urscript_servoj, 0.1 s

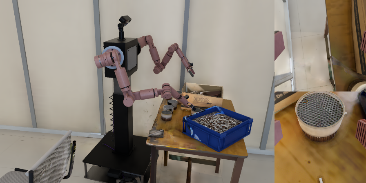R joints -70 94 93 -84 34 62 -40, 596 -79 90, 51 56 -66, 75 -66 1, 81. L joints -109 -87 95 -131 -1 113 -22, 551 442 199, 58 0 -82, -1 -100 0, 81. Torso joints 140. Base. Camera 748 -1851 856, -30 89 -34, 95 32 0
servoj([-1.2215, 1.6371, 1.6259, -1.4667, 0.5888, 1.0822, -0.6997]) # right
rq_move(2) # right
servoj([-1.8962, -1.5218, 1.6614, -2.2919, -0.0130, 1.9796, -0.3839]) # left
rq_move(0) # left
set_torso([0.140])
set_base([0.000, 0.000, 0.0000])

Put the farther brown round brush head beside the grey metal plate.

servoj([-1.2078, 1.6508, 1.6187, -1.3377, 0.6099, 0.9791, -0.7675]) # right
rq_move(0) # right
set_base([0.000, 0.000, -0.0004])
